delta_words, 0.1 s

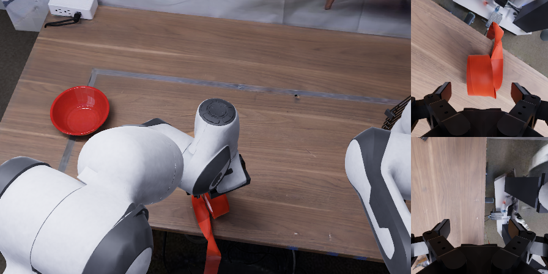R 345 926 424, -3 100 -1, -14 -1 -99, 85. L 22 1112 517, 0 100 0, -92 0 -40, 85. Camera 1241, 0 86 51, 100 0 0

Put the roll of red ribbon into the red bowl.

L down 35 away 2 ccw 1
